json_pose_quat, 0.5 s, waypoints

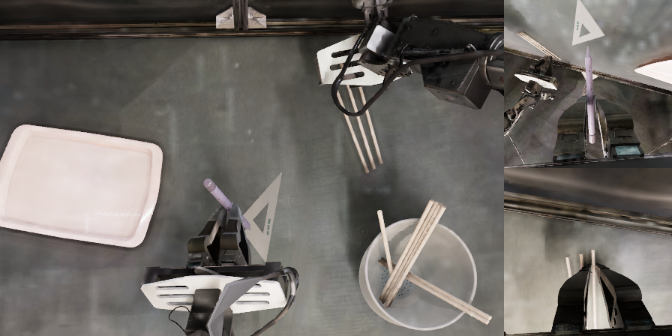R 349 -168 13, 35 6 -93, 18 -98 0, 3. L 119 13 107, 86 -14 -50, -2 95 -30, 8. Camera -7 -13 703, 29 0 -96, -1 -100 0
{"right": {"position": [0.349, -0.168, 0.013], "rotation": [0.016, -0.979, -0.091, -0.181], "gripper": 0.003}, "left": {"position": [0.119, 0.013, 0.107], "rotation": [0.485, -0.085, 0.861, -0.128], "gripper": 0.008}}

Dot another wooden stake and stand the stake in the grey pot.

{"right": {"position": [0.320, -0.152, 0.038], "rotation": [0.015, -0.980, -0.088, -0.178], "gripper": 0.000}, "left": {"position": [0.120, 0.013, 0.106], "rotation": [0.485, -0.084, 0.861, -0.127], "gripper": 0.000}}
